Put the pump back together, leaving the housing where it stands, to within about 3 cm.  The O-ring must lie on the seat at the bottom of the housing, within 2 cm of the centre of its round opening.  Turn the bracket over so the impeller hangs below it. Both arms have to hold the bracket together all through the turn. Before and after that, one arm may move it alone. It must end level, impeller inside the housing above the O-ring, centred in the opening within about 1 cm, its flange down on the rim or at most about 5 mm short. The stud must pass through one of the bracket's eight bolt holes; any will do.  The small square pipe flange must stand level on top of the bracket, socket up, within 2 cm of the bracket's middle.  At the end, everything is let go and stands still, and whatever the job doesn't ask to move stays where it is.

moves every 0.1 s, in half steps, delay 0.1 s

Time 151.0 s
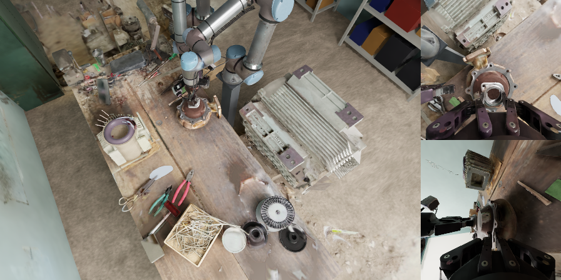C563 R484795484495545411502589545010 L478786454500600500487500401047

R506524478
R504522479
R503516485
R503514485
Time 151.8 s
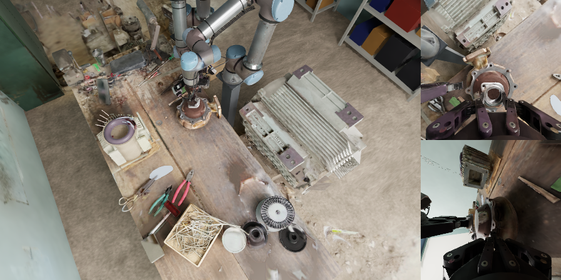C563 R485800479495545411502590545000 L478786454500600500487500401047

R500510487
R501510489
R501508492
R501506492
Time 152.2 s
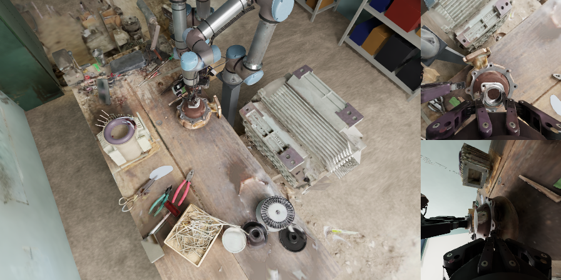C563 R485801478495545411502590545000 L478786454500600500487500401047

R501506492
R501506492
R501506492
R501506492
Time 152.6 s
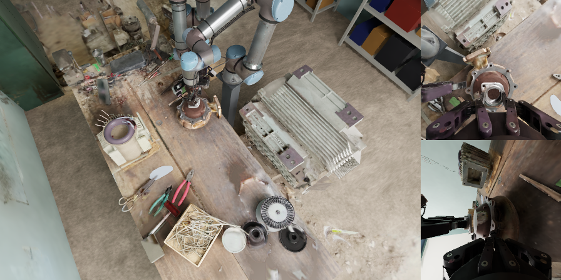C563 R485801477495545411502590544000 L478786454500600500487500401047

R500506493
R500506493
R500506493
R500506493
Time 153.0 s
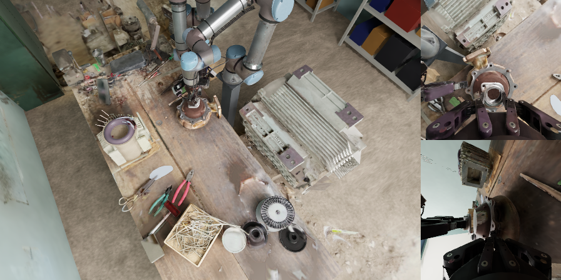C563 R485802476495545411502590544000 L478786454500600500487500401047

R500506493
R500506493
R501506492
R500506493
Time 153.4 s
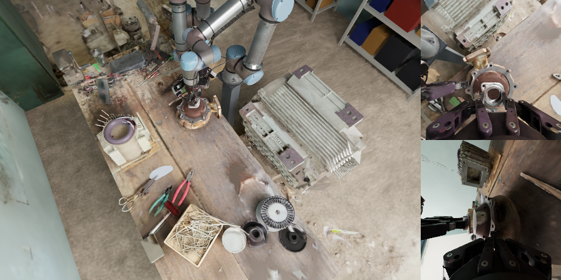C563 R485802475495545411502590544000 L478786454500600500487500401047

R501504494
R500504497
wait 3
R499502498
R496502498
R494502499
R493500498
